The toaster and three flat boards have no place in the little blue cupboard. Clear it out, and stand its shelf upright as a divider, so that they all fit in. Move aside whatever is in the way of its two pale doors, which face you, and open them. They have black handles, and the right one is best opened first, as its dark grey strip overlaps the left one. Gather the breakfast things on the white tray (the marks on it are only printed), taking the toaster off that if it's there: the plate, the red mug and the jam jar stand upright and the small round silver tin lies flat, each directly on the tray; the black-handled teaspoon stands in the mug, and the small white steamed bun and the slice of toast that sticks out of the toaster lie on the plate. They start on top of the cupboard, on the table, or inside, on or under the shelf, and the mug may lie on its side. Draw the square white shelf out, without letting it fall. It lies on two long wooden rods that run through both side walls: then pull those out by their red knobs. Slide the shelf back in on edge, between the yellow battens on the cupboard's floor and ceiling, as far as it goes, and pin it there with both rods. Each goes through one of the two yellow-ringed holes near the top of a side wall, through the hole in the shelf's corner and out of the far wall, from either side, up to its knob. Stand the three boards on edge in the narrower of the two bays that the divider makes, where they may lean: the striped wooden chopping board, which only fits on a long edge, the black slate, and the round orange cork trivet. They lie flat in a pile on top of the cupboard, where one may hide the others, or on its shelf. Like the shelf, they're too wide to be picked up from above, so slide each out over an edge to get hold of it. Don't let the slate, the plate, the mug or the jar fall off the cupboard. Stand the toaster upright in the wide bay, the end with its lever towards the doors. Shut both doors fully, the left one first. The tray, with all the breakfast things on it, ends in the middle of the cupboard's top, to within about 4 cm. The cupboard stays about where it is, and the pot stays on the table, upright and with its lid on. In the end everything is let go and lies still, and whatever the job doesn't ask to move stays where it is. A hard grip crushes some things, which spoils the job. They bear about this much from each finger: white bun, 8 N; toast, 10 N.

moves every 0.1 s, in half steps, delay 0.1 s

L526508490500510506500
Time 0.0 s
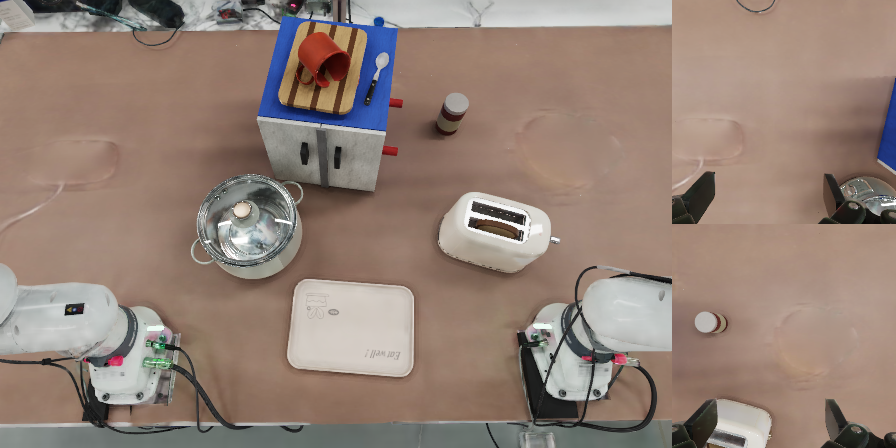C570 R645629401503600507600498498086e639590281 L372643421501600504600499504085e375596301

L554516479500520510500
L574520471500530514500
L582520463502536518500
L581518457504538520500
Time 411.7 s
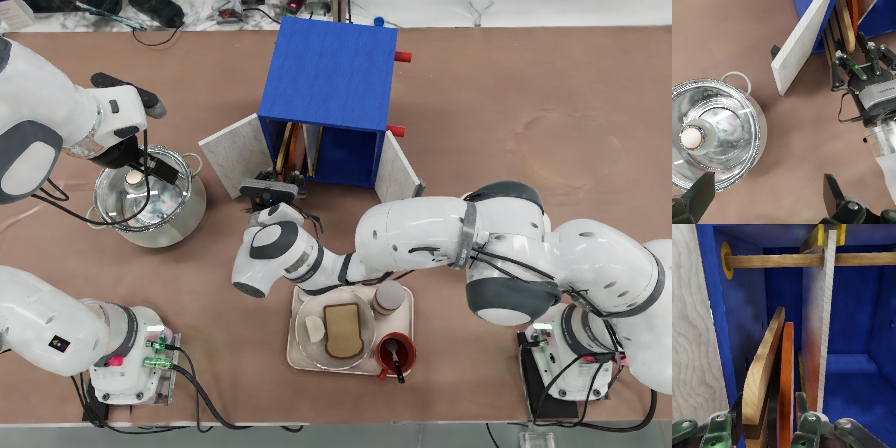C570 R471725374514530594599499486041e565645294 L417671340507599516592500460085e352610225

R494546498
R492544498
R490540500
R488534500
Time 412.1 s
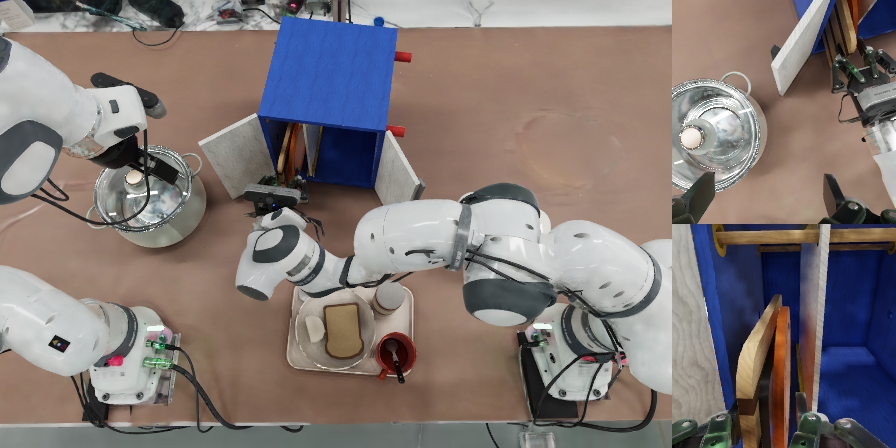C570 R472730373514530594599499485041e564647294 L417671340507599516592500460085e352610225

R486530502
R486524502
R484522504
R484518504
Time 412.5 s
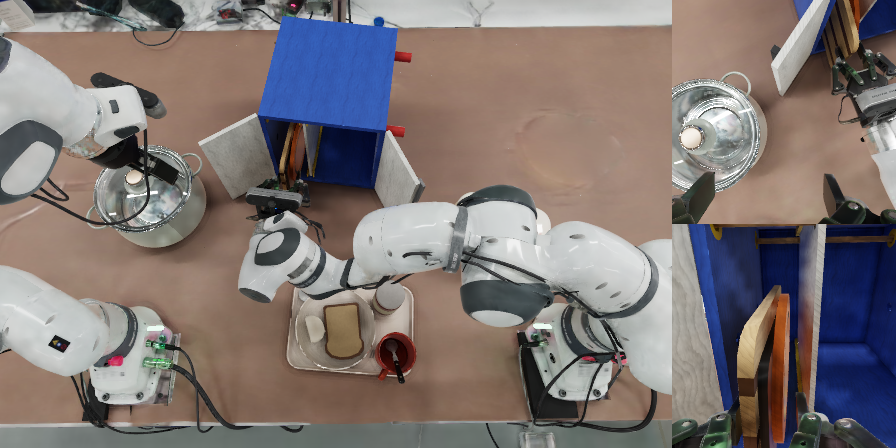C570 R472732373514530594599498485041e564648294 L417671340507599516592500460085e352610225

R482514506
R482512506502498502460
R482510506502498502460
R482510506502498502460
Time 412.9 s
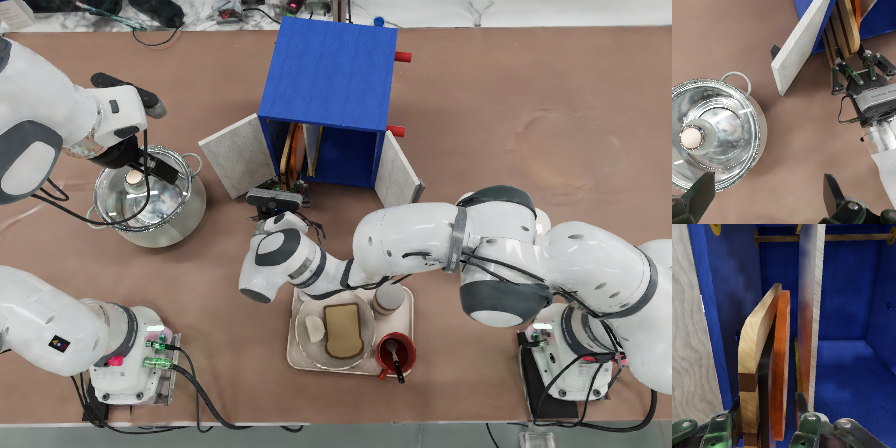C570 R472733373514530594599499486028e564649294 L417671340507599516592500460085e352610225

R484510506502498502473
R484510506502500502473
R484510506502500502473
R486510506
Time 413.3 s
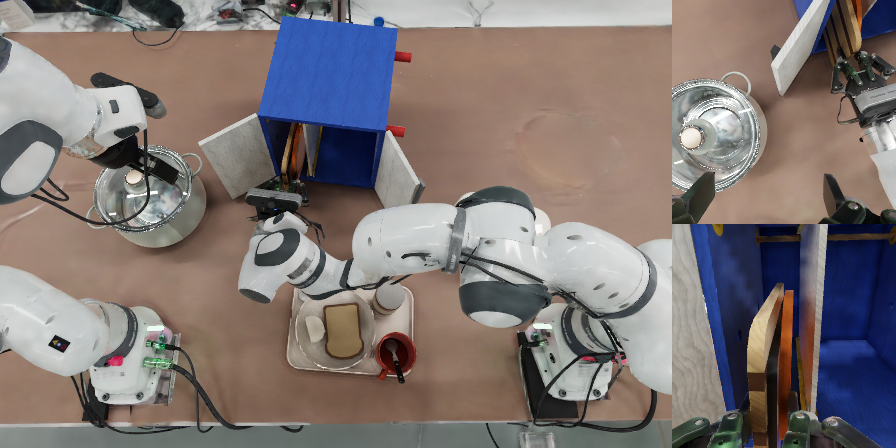C570 R471733373514530594599499485027e564649294 L417671340507599516592500460085e352610225

R490510504
R494510504
R496510504
R498508514
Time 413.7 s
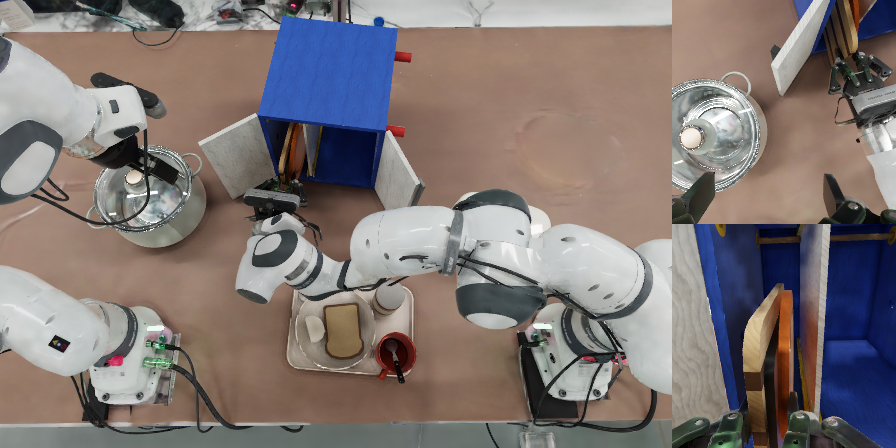C570 R471733373515529595599500485027e563651294 L417671340507599516592500460085e352610225

R500508526
R502508536
R503508546
R505508552
R509508554
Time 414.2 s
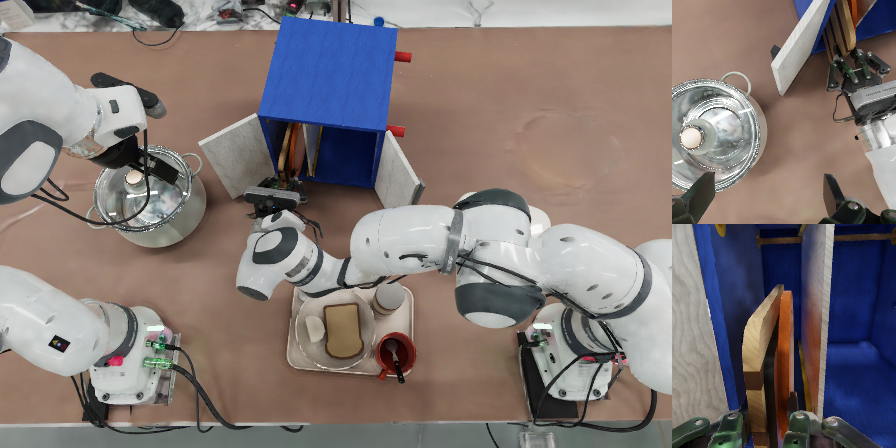C570 R471733376514529595599501485027e563652295 L417671340507599516592500460085e352610225

R509508556
R511508554
R511508554
R511508552
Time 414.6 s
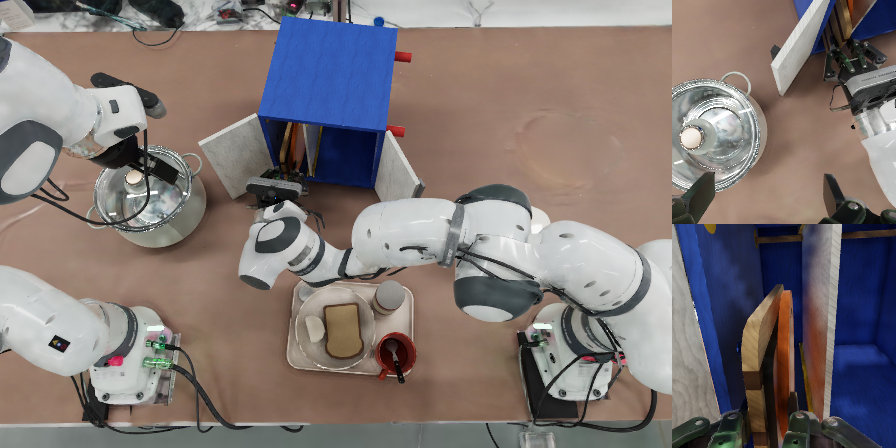C570 R471733382514529595599502485027e564652297 L417671340507599516592500460085e352610225

R511508550
R511508546
R510508542
R510508534
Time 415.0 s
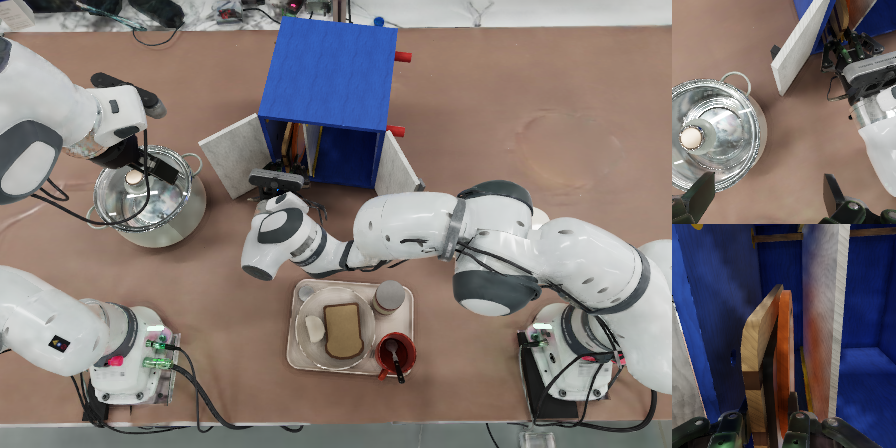C570 R472733386514529595599502485027e564653299 L417671340507599516592500460085e352610225

R508508532498498494490
R510508532498498494490
R510508536
R510506538
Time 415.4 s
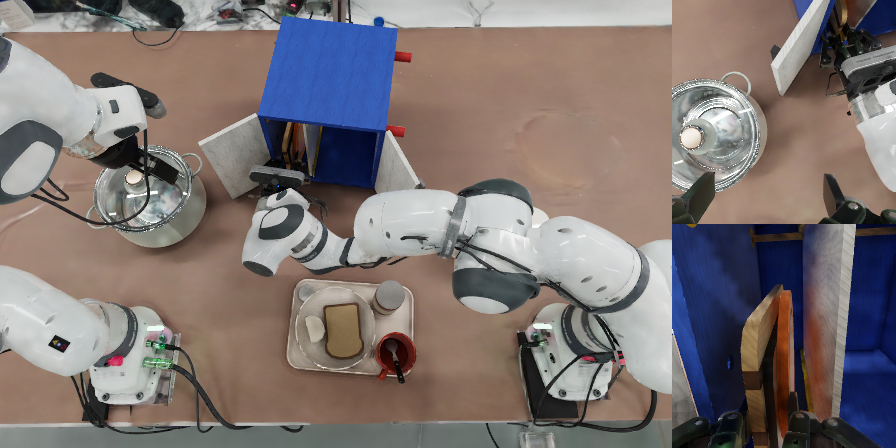C570 R472733388514529595599502485027e564653300 L417671340507599516592500460085e352610225

R510506534
R508508528
R508506522
R508506518
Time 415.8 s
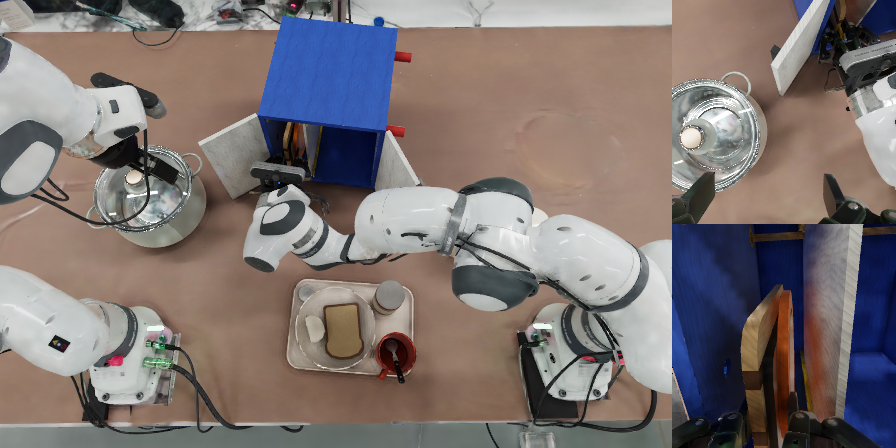C570 R473733390514529595599502485027e564653301 L417671340507599516592500460085e352610225

R508506518
R508506518
R508506516
R506508512
R506508506
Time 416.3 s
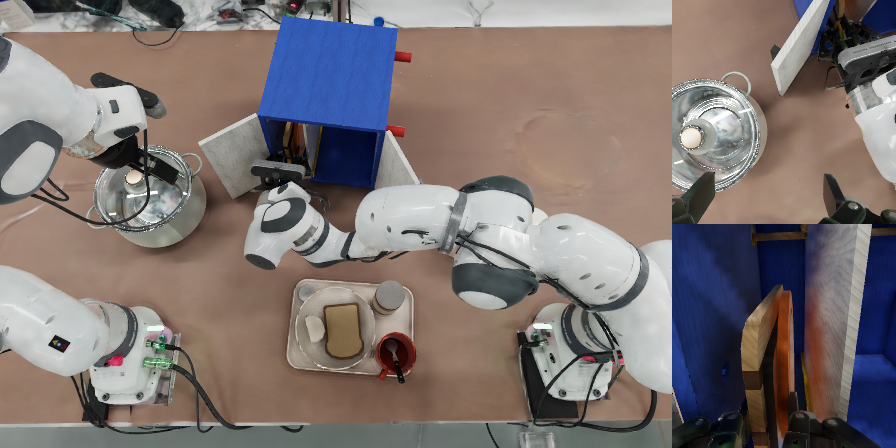C570 R473733391514529595599500486027e565653301 L417671340507598516592500460085e352610225

R506508506
R506506506498500500514
R506506506498500500512
R506506506498500500512
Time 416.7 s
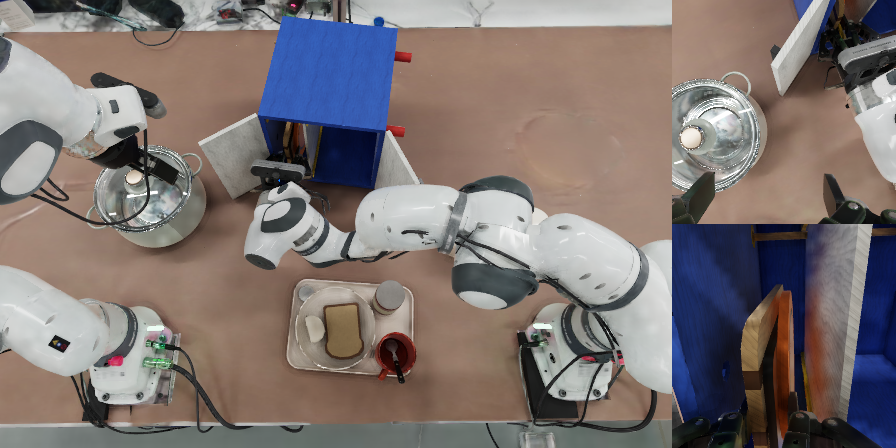C570 R473733392514529595599500486031e565654301 L417671340507598516592500460085e352610225

R504504504498500500507
R498498484
R494494464
R493492446
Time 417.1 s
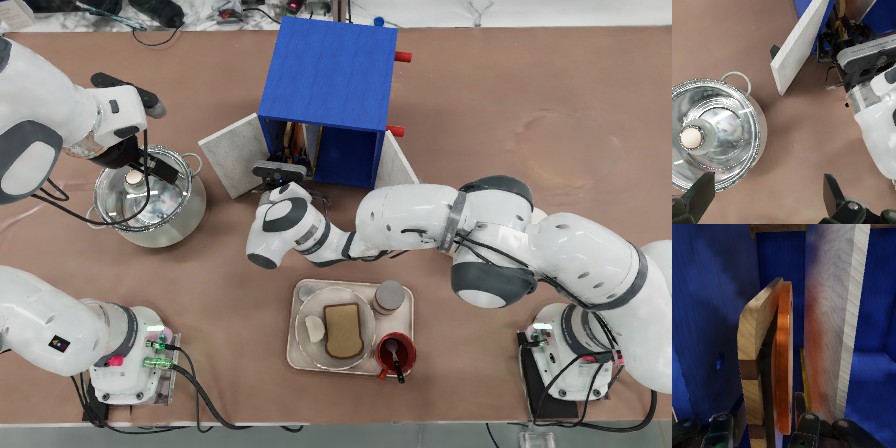C570 R473736392514530594599500486039e565654301 L417671340507598516592500460085e352610225

R491490428
R491488416
R493486410
R497506418498502502467
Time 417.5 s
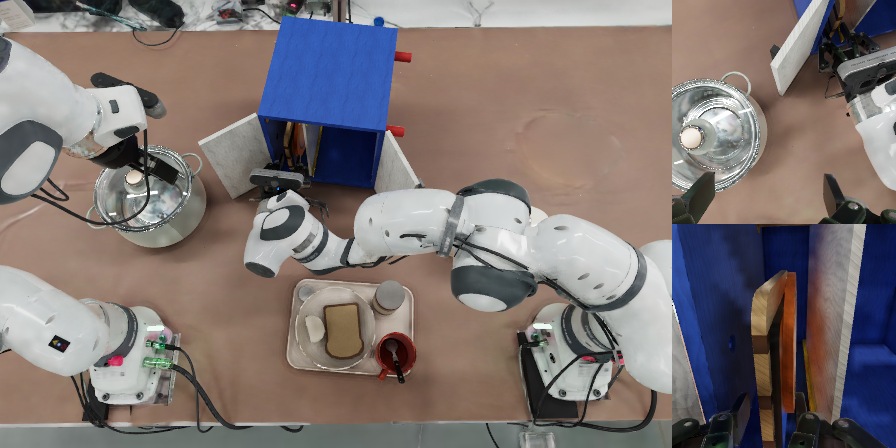C570 R471737385512531594599499487039e564655300 L417671340507598516592500460085e352610225

R501522432494504504467
R507528446492506504467
R510530458490506506481
R508526464490506506500
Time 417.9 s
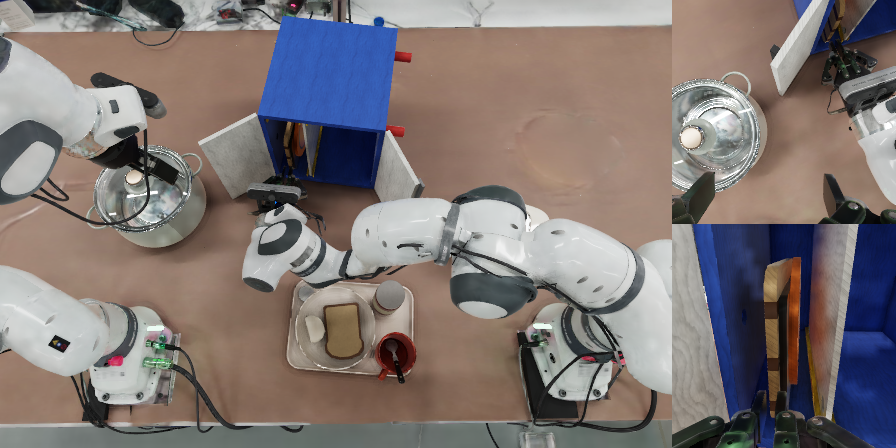C570 R470742379512533594599498489005e563656298 L417671340507598516592500460085e352610225

R504522468490506506500
R502516470490506506500
R500514472490506508500
R498512472490506508495
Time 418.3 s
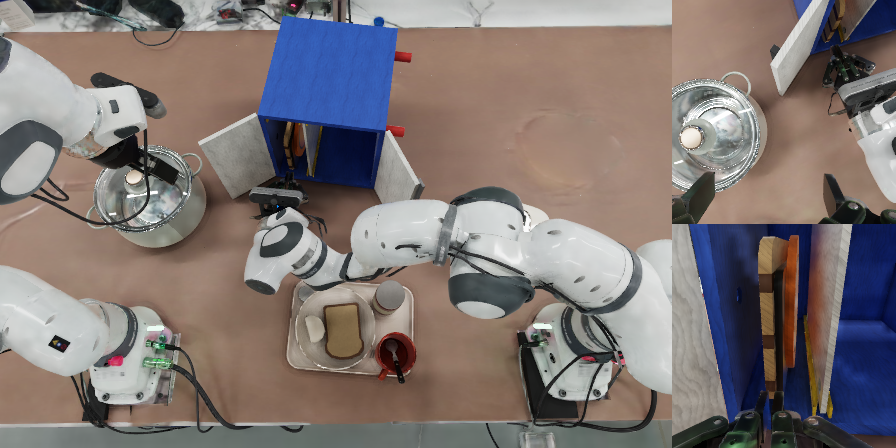C570 R471746378511536593599497489005e563657298 L417671340507598516592500460085e352610225

R498512472490506508514
R498512472490506506500
R498506474492506506500
R498500474494506506494
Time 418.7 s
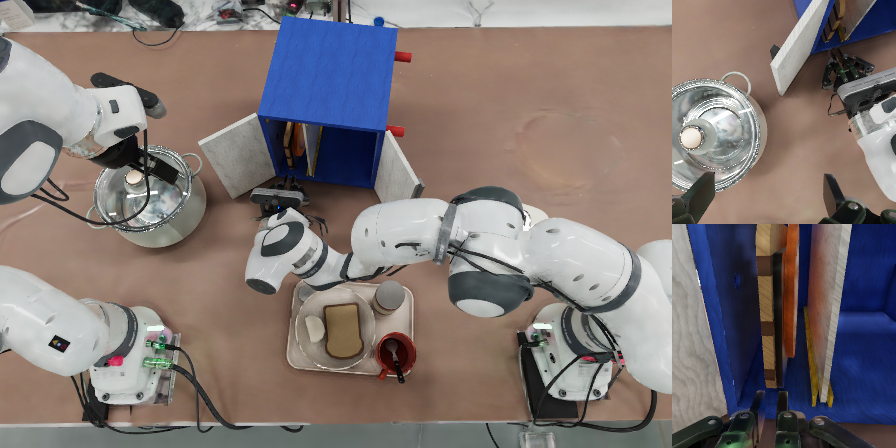C570 R471749377511538592599497489020e563657299 L417671340507598516592500460085e352610225

R498496476494506506486
R498494476496506506486
R498494476496508506500
R498494476496508506500
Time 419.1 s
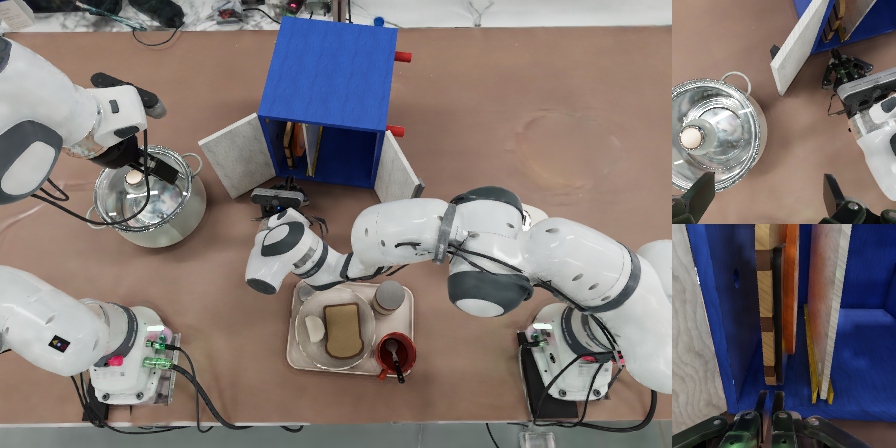C570 R471749377511539591599498489005e563658299 L417671340507598516592500460085e352610225

R498492480496506506500
R500492486
R504492492
R506492496
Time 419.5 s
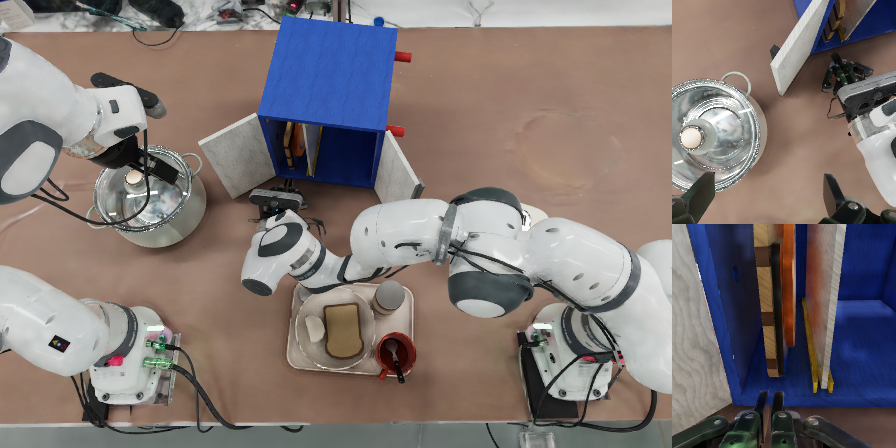C570 R470749374512542590599500486005e563658298 L417671340507598516592500460085e352610225

R504492496
R502494498
R502494498
R502494500
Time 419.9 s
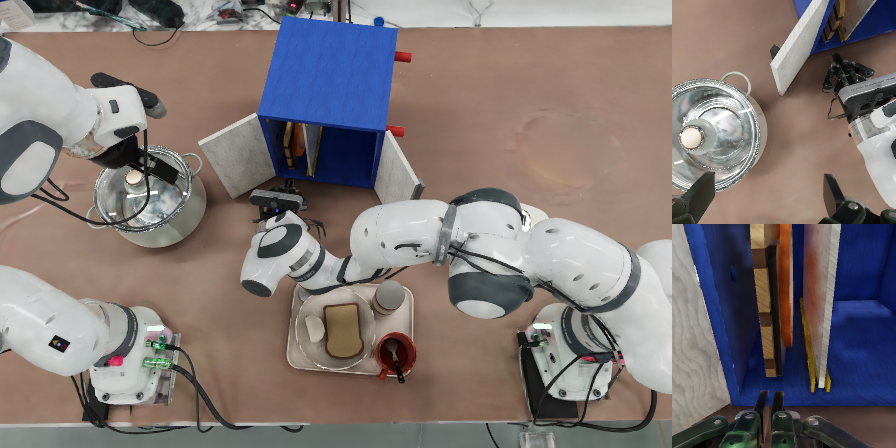C570 R470749374513541590599500486005e563658298 L417671340507598516592500460085e352610225

R502496500
hold
hold
hold
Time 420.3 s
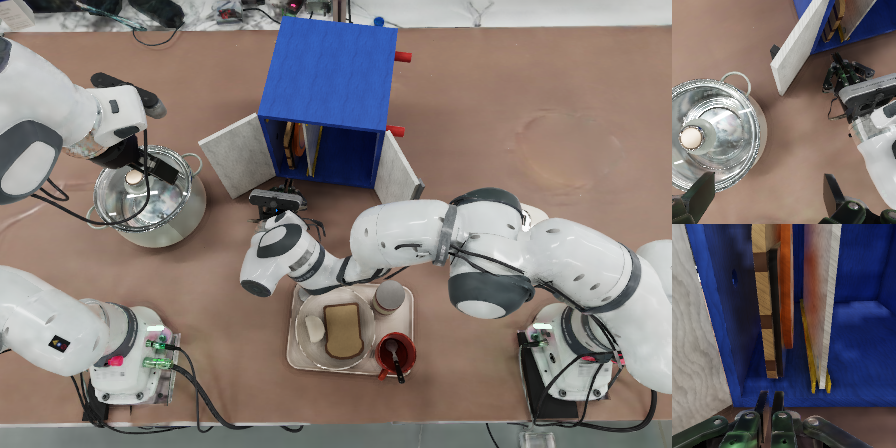C570 R470749374513541590599500486005e563657298 L417671340507598516592500460085e352610225

hold
hold
hold
hold
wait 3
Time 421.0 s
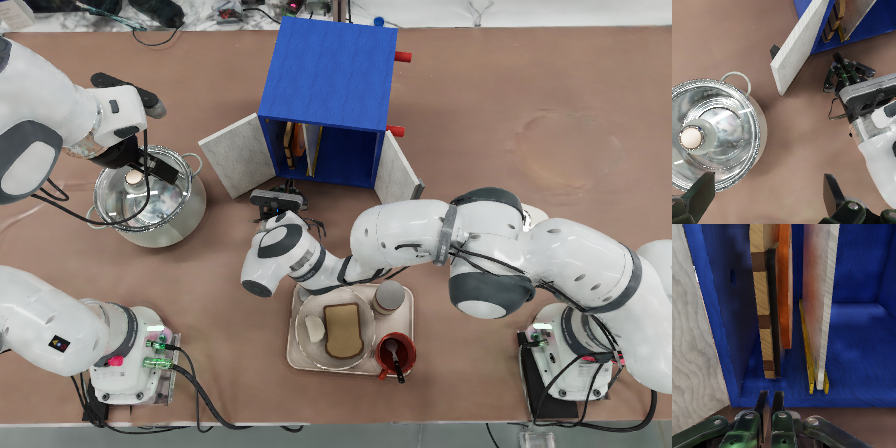C570 R470748374513541590599500486005e563657298 L417671340507598516592500460085e352610225

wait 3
R500502512
R502502522
R502502532
R502504538
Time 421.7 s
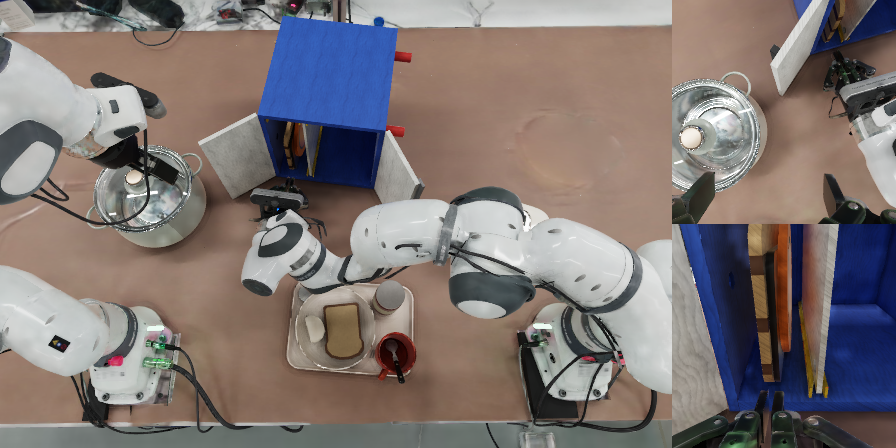C570 R471748376513540591599500486005e563657298 L417671340507598516592500460085e352610225

R500504536
R500504534
R496504530
R494504528
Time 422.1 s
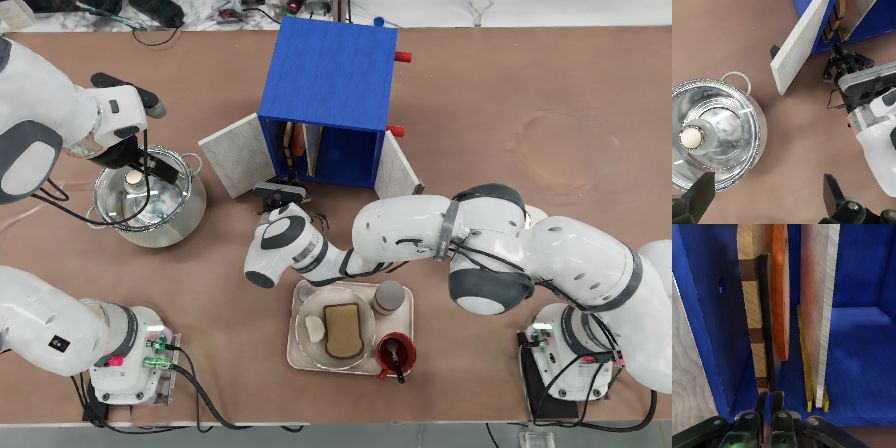C570 R473748380514540591599500485005e563657300 L417671340507598516592500460085e352610225

R492502526
R492502526
R492502526
R490502528
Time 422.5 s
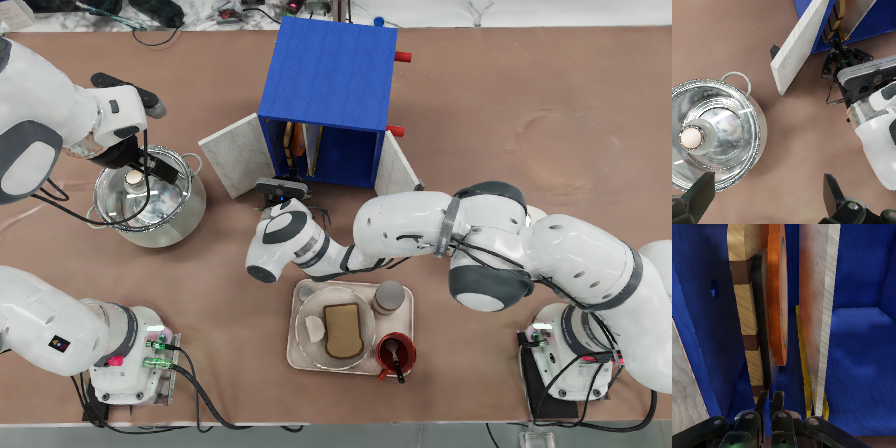C570 R473748382514541590599501484005e564657301 L417671340507598516592500460085e352610225

R488502522
R488502518
R486500514
R486500512
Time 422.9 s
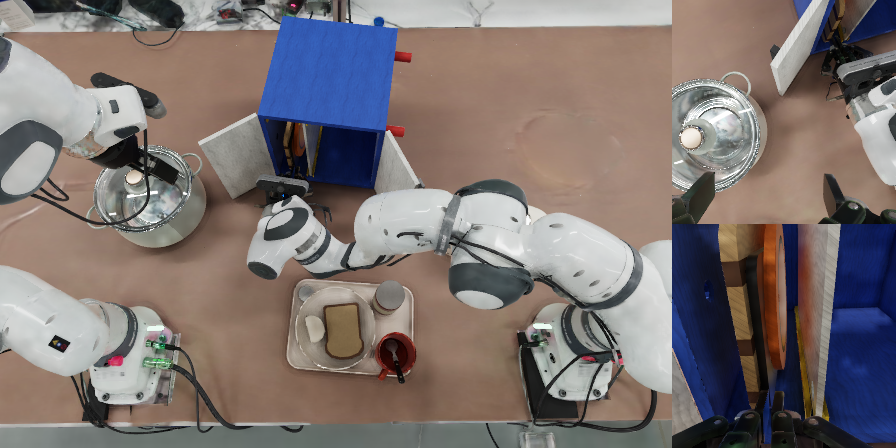C570 R474748384514541590599501484005e564657302 L417671340507598516592500460085e352610225

R486500512
R486500512
R486500512
R488502510
R492504508
R494506504
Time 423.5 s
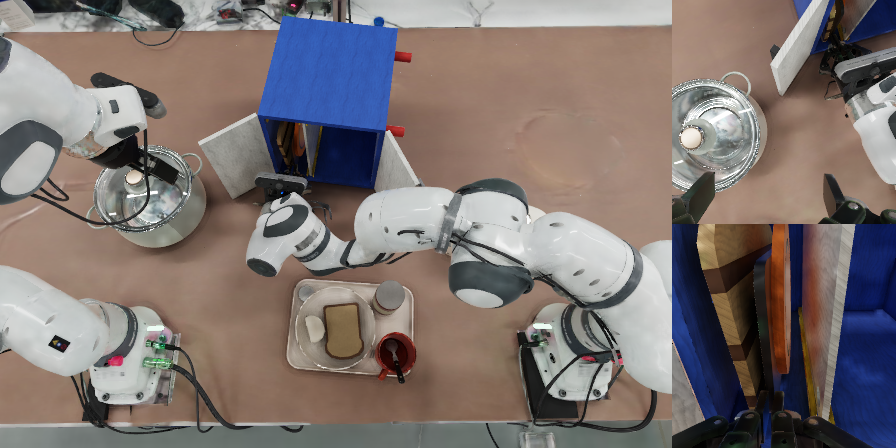C570 R473747385513542590599500486005e564657302 L417671340507598516592500460085e352610225

R494508500
R496508500
R498506498
hold
